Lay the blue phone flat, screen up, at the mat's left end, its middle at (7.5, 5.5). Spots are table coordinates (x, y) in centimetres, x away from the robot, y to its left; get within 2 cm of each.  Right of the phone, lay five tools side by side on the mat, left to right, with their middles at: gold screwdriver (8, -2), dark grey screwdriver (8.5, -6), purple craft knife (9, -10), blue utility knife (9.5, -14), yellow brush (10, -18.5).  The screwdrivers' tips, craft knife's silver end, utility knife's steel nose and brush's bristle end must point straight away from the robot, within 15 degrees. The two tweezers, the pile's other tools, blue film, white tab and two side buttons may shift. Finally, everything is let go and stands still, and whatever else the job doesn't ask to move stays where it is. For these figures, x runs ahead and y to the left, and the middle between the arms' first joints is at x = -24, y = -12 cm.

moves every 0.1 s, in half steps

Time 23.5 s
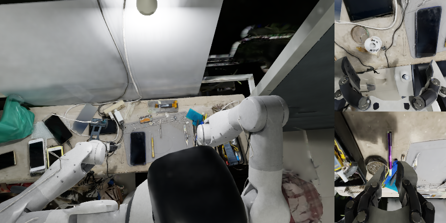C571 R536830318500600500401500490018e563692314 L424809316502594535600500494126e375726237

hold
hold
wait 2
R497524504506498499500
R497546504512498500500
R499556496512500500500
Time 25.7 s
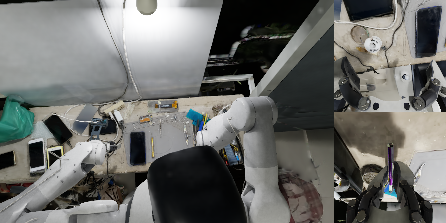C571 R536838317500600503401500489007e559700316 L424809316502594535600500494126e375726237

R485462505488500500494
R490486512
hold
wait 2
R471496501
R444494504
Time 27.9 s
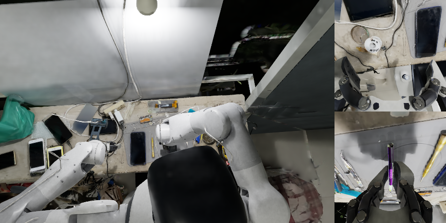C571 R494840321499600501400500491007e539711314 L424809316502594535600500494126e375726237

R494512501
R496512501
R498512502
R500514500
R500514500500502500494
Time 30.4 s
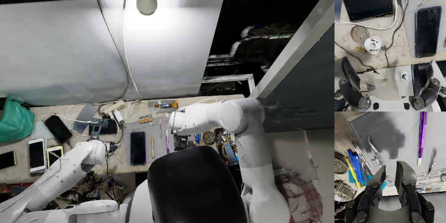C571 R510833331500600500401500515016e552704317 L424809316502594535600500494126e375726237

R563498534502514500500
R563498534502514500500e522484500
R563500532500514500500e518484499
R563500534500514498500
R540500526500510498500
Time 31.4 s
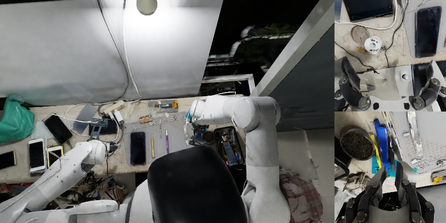C571 R531834342500600500405500530016e562702317 L424809316502594535600500494126e375726237

R516498511e492492498
R514498513502502500500
R510498510
R511500508500502500500
R513500509
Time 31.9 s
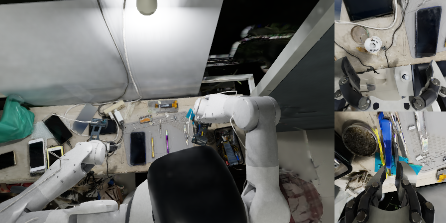C571 R534834344500600500405500531016e561701317 L424809316502594535600500494126e375726237

R511500508
R506500503e492496498
Re490496498
hold
hold
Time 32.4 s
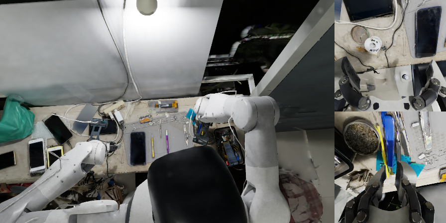C571 R535834345500600500405500531016e561701317 L424809316502594535600500494126e375726237

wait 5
R501524504
R502548511500496500500
R503550507500494500500
R502538502500494500500
R502524500
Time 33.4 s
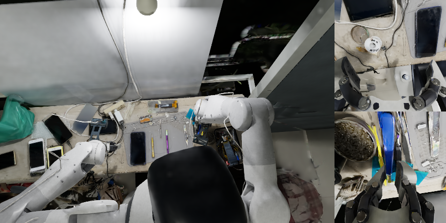C571 R535842346499600500404499528016e559708318 L424809316502594535600500494126e375726237

R502518500
R502514500500498498484e486508499
R503510496500500498484e486504499
R500502500500500500489
R500502500500500500489
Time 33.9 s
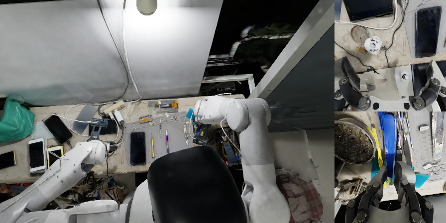C571 R535844346500600500404500528012e558709319 L424809316502594535600500494126e375726237

R500502500500500500489
R500488500
R500474500
R493452503
R483442505
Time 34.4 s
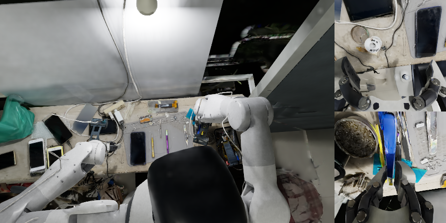C571 R535838346500600500404500528012e558705318 L424809316502594535600500494126e375726237

R485460505
R491486502
hold
hold
R472494485500494500490
R446488471500488500490
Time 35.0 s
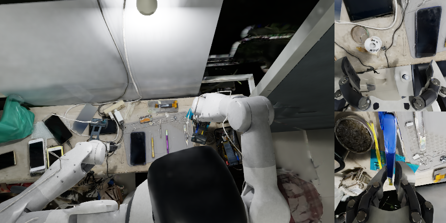C571 R530834345500600501403500525012e556701316 L424809316502594535600500494126e375726237

R429488466500484500490
R431494468502484500490
R435496469502486500490
R435504467500486500490
R437510468500484500490
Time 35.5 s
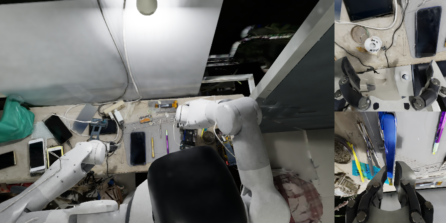C571 R516833338500600501401500514012e547700315 L424809316502594535600500494126e375726237

R440512472502486500490e482522501
R461508482502490500490e495518503
R468514486500492502490
R477520492500490500490
R477520492500490500490
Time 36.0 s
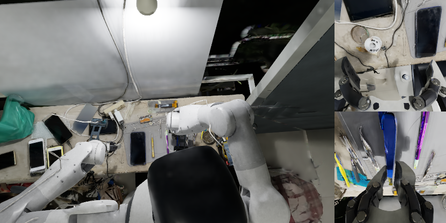C571 R505837333500600502400500503012e543706315 L424809316502594535600500494126e375726237

R481516492502492502490
R485514495
R491510496500496500490
R494510499500494500490e505516505
R498512502e507516505
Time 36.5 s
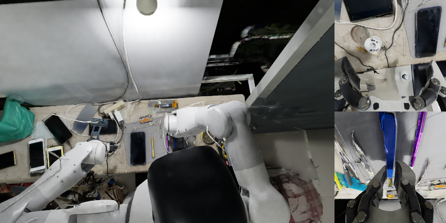C571 R503840332500600503400500497012e541709315 L424809316502594535600500494126e375726237

R496512499500496500490
R496512501502494500490
R498510502
R500506502500498500514
R499502504500498500510
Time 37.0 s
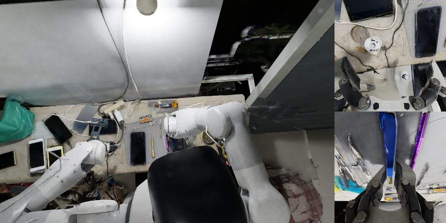C571 R502842331500600503400500494017e541711315 L424809316502594535600500494126e375726237

R499500504500500500508
hold
hold
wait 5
R504484501500504500500
R506470501500508500500
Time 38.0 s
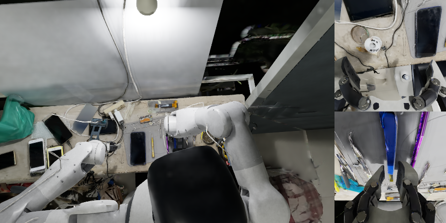C571 R503842332500600503400500496021e541710315 L424809316502594535600500494126e375726237

R528458515500514500493
R546454525498518500493
R563468532498516500495
R567484533500512500500
R571492532500512500500
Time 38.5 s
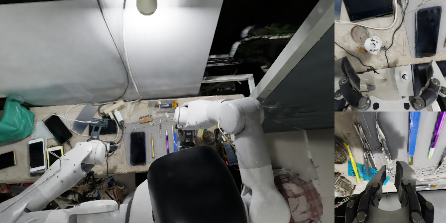C571 R515834338500600501400500509015e551703316 L424809316502594535600500494126e375726237

R543494518500508500500
R543496520500508500500
R552500524498510502500
R567500533500512500500
R544498525500508500500
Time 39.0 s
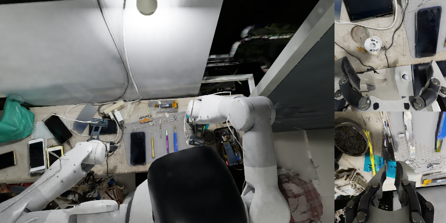C571 R528833344500600500402500518015e558702317 L424809316502594535600500494126e375726237

R533498519
R531500520502504500500
R533500521
R526500515500504500500e502496498
R522498512e498496500
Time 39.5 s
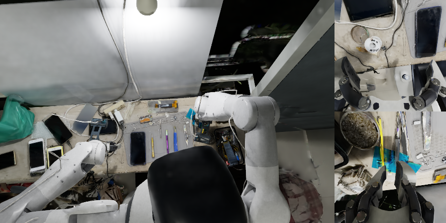C571 R535834347500600500402500521015e561702317 L424809316502594535600500494126e375726237

R518498512
R514498511
R513500509
R513500509502502500500
R511500508
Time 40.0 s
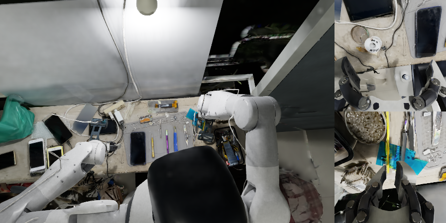C571 R538834349500600500402500521015e562701317 L424809316502594535600500494126e375726237

R511500506
R505500505
R504500503e492498498
hold
hold
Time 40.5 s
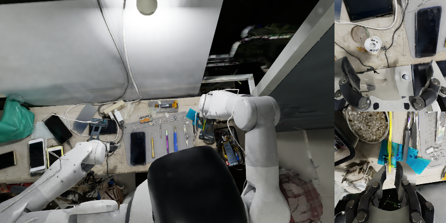C571 R540834349500600500402500522015e561702317 L424809316502594535600500494126e375726237

hold
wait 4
R501524504
R502548511498502500500
R503552507
R504540503
